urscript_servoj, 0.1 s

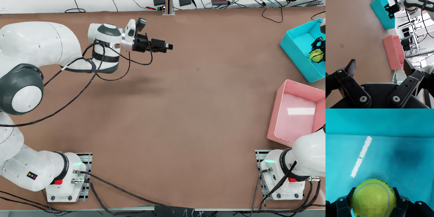R joints -14 42 -17 -97 17 136 27, 589 -844 30, 0 0 -100, -91 -41 0, 68. L joints -26 23 -6 -112 -96 128 67, 510 5 250, -1 -94 -34, -43 -31 85, 88. Camera -49 28 1024, 33 2 -95, -1 -100 -2
servoj([-0.2404, 0.7307, -0.2895, -1.6874, 0.2921, 2.3815, 0.4722]) # right
rq_move(59) # right
servoj([-0.4585, 0.3998, -0.0974, -1.9617, -1.6748, 2.2282, 1.1743]) # left
rq_move(0) # left

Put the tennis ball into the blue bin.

servoj([-0.2374, 0.7197, -0.2898, -1.7048, 0.2910, 2.3879, 0.4725]) # right
rq_move(0) # right
